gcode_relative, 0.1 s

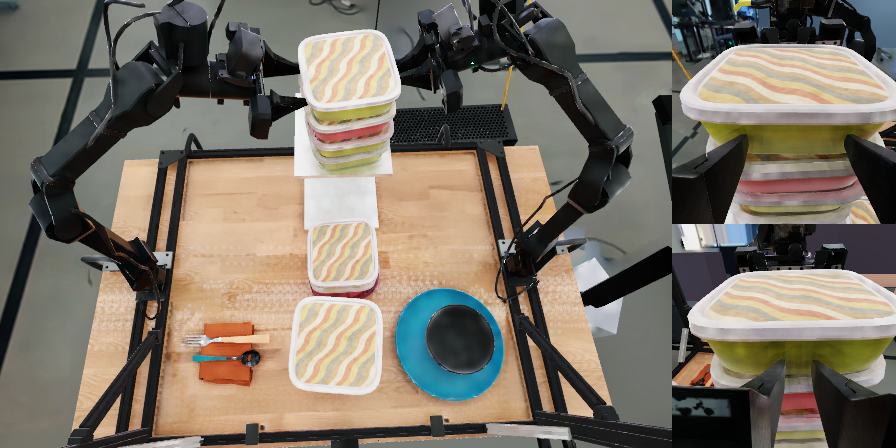R 231 -107 460, -12 96 -27, 99 11 -4, 17. L 206 58 465, 13 -95 -27, -99 -14 0, 65. Camera -256 16 968, 38 -2 -92, -4 -100 0

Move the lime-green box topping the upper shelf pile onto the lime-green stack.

T1 G91 G1 X0.1 Y-0.6 Z8.7 A0.0 B0.0 C0.0 S16.6
T2 G91 G1 X-0.1 Y0.5 Z8.9 A0.0 B0.0 C0.0 S65.5
